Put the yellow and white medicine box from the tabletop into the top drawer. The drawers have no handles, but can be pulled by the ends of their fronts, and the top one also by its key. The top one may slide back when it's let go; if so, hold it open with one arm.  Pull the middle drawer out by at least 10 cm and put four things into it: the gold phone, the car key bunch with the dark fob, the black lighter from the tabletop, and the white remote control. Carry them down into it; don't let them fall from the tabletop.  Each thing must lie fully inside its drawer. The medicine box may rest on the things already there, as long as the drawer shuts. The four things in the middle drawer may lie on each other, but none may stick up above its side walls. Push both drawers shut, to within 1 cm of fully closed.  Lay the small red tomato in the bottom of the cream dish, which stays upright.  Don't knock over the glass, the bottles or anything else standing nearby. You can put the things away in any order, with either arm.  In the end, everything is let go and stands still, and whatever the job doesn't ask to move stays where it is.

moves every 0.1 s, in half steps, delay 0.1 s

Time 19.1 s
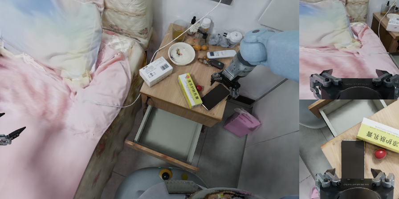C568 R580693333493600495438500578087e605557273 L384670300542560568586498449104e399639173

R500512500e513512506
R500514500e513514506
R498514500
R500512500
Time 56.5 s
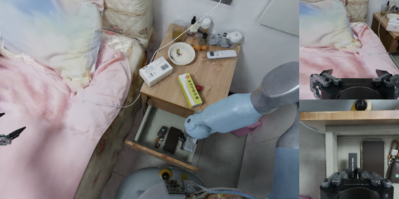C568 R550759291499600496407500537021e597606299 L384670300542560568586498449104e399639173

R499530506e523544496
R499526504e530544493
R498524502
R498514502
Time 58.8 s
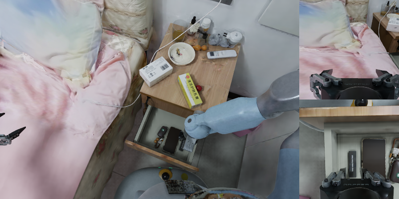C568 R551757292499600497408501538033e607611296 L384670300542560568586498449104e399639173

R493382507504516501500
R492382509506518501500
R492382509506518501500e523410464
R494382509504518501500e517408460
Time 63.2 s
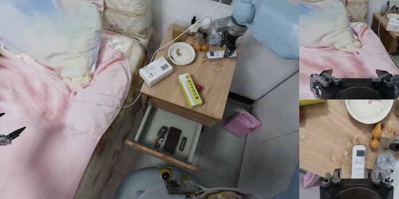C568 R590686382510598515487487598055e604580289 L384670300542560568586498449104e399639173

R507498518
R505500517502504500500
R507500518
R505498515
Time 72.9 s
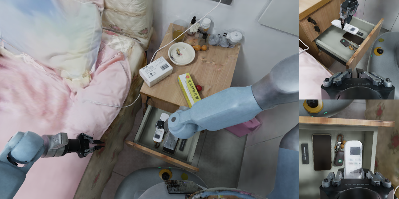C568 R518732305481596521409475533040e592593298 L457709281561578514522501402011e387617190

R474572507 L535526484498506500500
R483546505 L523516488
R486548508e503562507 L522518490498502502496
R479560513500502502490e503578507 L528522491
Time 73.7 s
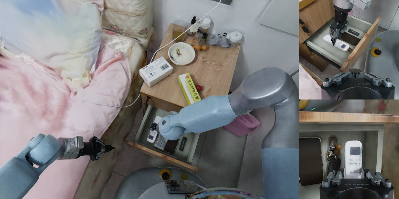C568 R511753308481596521410474536040e588617301 L467717278561579512519500402000e385616198

R483554503e501570494 L531526483
R492532501 L519516487
R495522503 L516516489
R494520501 L520518491
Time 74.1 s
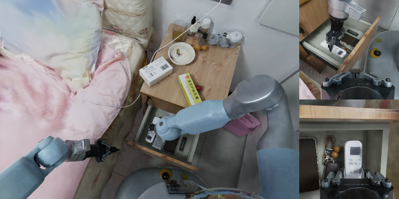C568 R509761309481596521410474536040e587626301 L472720277561579512519500402000e384616202

R494522499e503532494 L521518487
R496516499e509528494 L514512490
R498514498 L512512492
R498512498 L511510494
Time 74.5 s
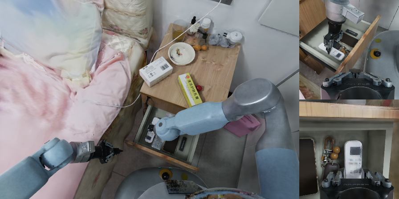C568 R508765309481596521410474536040e588630300 L475723275561579512519500402000e383616205

R498512498 L512510492
R498514498 L512510492
R496514499 L512510492
R496512497 L510508492
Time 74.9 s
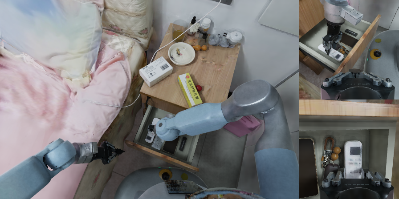C568 R508767309481596521410474536040e588632300 L477725275561579512519500402000e383616208

R496508499500500500514e507518495 L507506495
R498504498500500500514e509516496 L503502496
R498502498500500500512
R498502498500500500505
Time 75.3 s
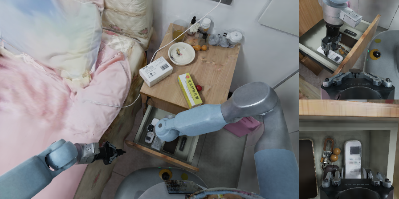C568 R508768309481596521410474536050e588634299 L478726274561579511518500402000e383616209

R498502498
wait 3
R506474491
R511446486
R513428486
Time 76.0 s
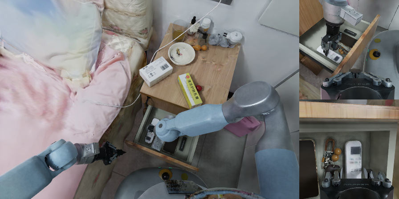C568 R509765309481596521410475536052e590632299 L477726274561579511518500402000e383616209

R513426486
R515426484498502502500
R508452489
R509452494498502500500
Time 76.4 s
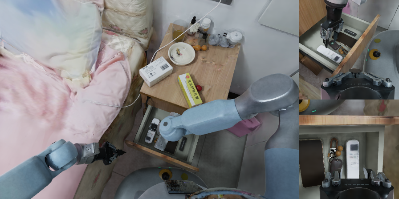C568 R512751306481596520411474537052e596623299 L477726274561579511518500402000e383616209

R518442493496506499500
R518426499498508502500e545460488
R511452498
R509452496498504502500 L513516496
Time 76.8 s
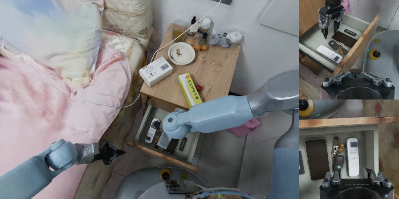C568 R515741306482596519412475542052e602616298 L477726274561579511518500402000e383616210

R518442493494508501500 L523532494
R520426502496510501500 L529540487
R510452500 L516526491
R511454498498504502500 L522536490
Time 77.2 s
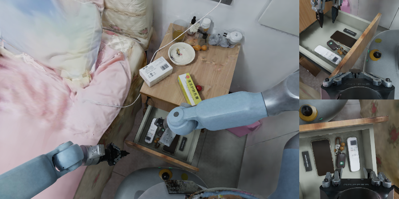C568 R518730305483597517415476547052e608609295 L482731273561579511519500402000e382616219

R519444495494508499500 L534550492
R520428502496508501500e528442479 L542562481
R510450500e515454486 L527542485
R514452501498504500500 L525540486
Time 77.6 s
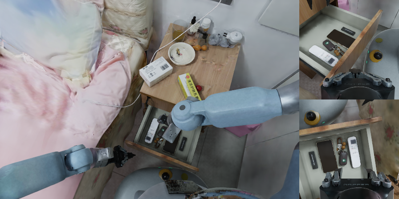C568 R522719305483598515418478552052e613602292 L488740272561579512519500402000e384618235

R519442495496508499500 L529548495e528514603
R520426502498510502500 L536558490e539522619
R512452500 L518538493
R513454504498506502500e512456478 L513530504
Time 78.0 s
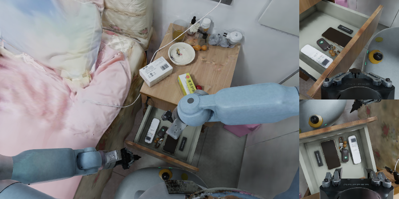C568 R525708304484598513421479557052e618594288 L494748270561579511519500402000e389621252

R522444502494510499500e515446472 L516534513
R528428515496512499500 L523538518e544518581
R517456507498506500500 L514524513e537504566
R521462520498510500500 L507514518
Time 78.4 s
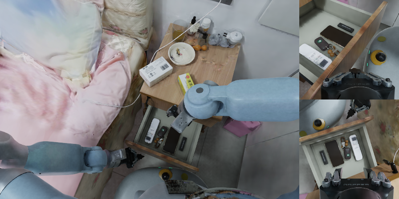C568 R529697305485598510424482563052e622586282 L498755272561579511519499402000e394625262

R534458527494516497500 L509508530
R541444542496520499500e516456466 L515506539
R524466527498512500500e504462476 L511502526e524494537
R530478538498514498500 L511500528502498498500e524492535
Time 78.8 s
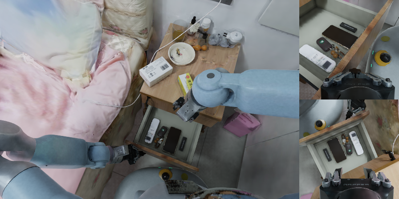C568 R535689309487599508431485571052e625581278 L500757276561579511519499402000e398625269

R538484546495518495500 L513500539504494499500
R548478562495524495500 L517498554507490497500
R529486540498516498500 L514496545507494497500
R529494542498514498500e491480496 L515496552507488493500e518502522
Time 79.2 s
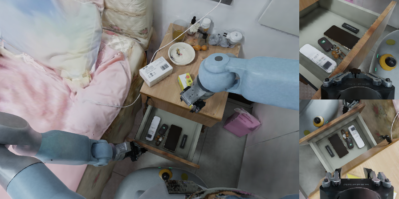C568 R542685317491599506440490579052e625578276 L502757281561578513522499403000e401625273

R538500550495518495500e482478501 L521498563508480491500e522510524
R548498570497524493500 L525498574510476492500
R533498545499516496500 L517496552507484495500
R531498542497514495496 L517496552507486493500
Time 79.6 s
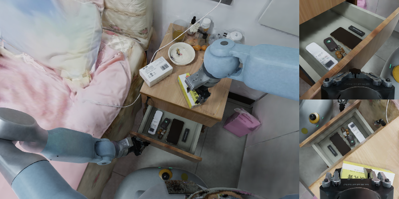C568 R549685326494600504450493586052e623576276 L506757290562575523535500406000e405627277

R538500550495518495500 L521496561506480491500e529510530
R545500565497524495500e475490512 L527496576508476489500e538514537
R529500542496516497500e478486508 L517496554509486496500
R527498540499512496500 L517496554507484493500
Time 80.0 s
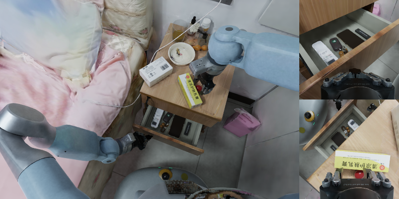C568 R556685335497600501461498592050e620576278 L510757300563570534546501411000e409630281

R529498542499514496500 L524496567508476489500e534520527
R529500540499514496500 L527494572508476489500e543516534
R516502521498508498500 L527492576510478492500
R505502507 L527496574508474491500
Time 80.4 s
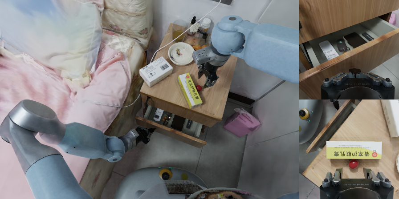C568 R561684342500600501468499595049e618575280 L514757310561566545559500420000e415634285

Re490490500 L526494572508476489500e546522529
Re490488500 L523494563508482491500e547510531
R502500502 L519494554507486495500
R502500502 L516492548507488495500
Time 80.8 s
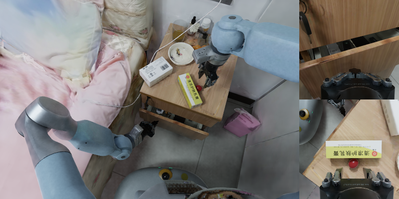C568 R561685342500600500469500595049e616574280 L518757321557561556571499429000e422638289

L512492535505492497500
L510494532504496499500e527494519
L510494532e531488522
L508492532504498499500
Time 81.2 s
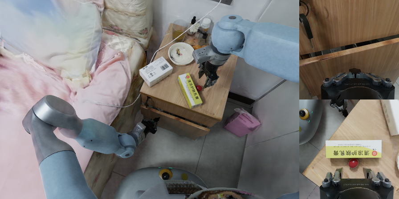C568 R561685342500600500469500595049e616574280 L520757326555559559574499433000e425639291

L504490525
L504490523
L507490526e516490511
Re492490499 L509490530e520490514
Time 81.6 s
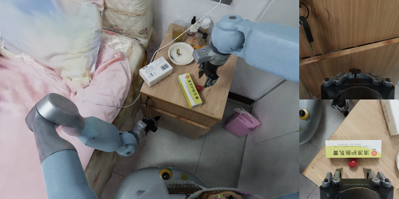C568 R561685342500600500469500595049e616574280 L521757328555559559574498433000e427639293

Re492490499 L507490528
L506490523
L505490519
L505490519
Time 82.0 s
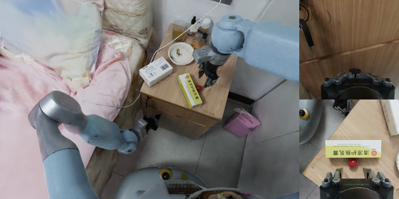C568 R561685342500600500469500595049e615573280 L522757330555559559574499433000e429638294

L503490517
L503490517
L503490515
L503490515
L503490515
L503490515
L503490515
L501492514
L502494511
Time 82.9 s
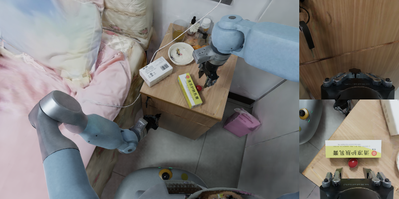C568 R561685342500600500469500595049e615573280 L522757331555559560574499433000e430638294

L501496506
L501496504
R500524502 L487488481
R499548504 L475480457
R500550500 L463476436500500500514
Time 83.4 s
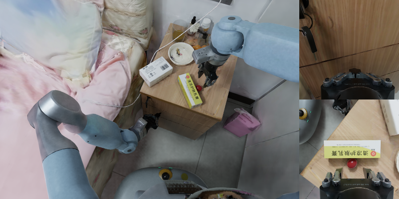C568 R561687343500600501469499595049e615574280 L521754331554557562575500434000e428637294

R502536500 L461478426498498500506
R500526502 L462474430
R502518500 L478486451
R502514500e489498504 L478470474498494500505e464486477
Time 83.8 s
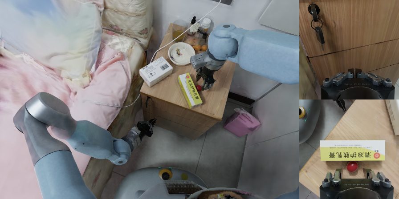C568 R561694343500600500469500595049e614577283 L514749320554556563576500435004e422633290

R502514502e489496504 L474446487500488498507e454478471
R502516500 L472434487500484498506
R500510500 L488460488498492498500
R500512498 L489460492498492498508
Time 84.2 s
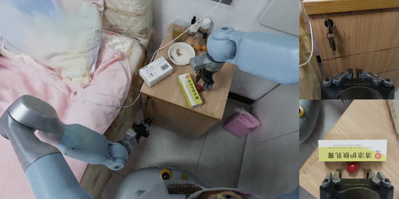C568 R561697343500600500469500595049e613577284 L508739319549555568581501442009e415629286

R500514500 L479448502500488498508
R500518500 L477434504502484498506e457476466
R502512500 L486458499500490498500e469490472
R502506500 L490456498501492496509
